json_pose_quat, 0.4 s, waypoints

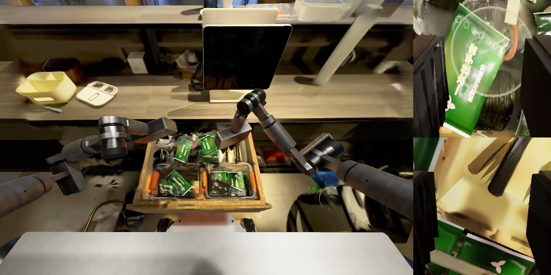R 506 -102 -29, 3 7 -100, 42 -91 -5, 37. L 526 162 63, 46 -23 -86, 17 -92 34, 30. Base. Head 0 57. Camera 174 -1 585, 54 0 -84, 0 -100 0
{"right": {"position": [0.506, -0.102, -0.029], "rotation": [0.029, -0.976, -0.216, -0.023], "gripper": 0.037}, "left": {"position": [0.526, 0.162, 0.063], "rotation": [0.150, 0.956, 0.123, 0.220], "gripper": 0.030}, "base": [0.000, 0.000, 0.000], "head": [0.000, 0.998]}

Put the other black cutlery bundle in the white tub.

{"right": {"position": [0.375, -0.102, -0.039], "rotation": [0.003, -0.830, -0.558, -0.008]}, "left": {"rotation": [0.150, 0.956, 0.122, 0.220], "gripper": 0.028}}
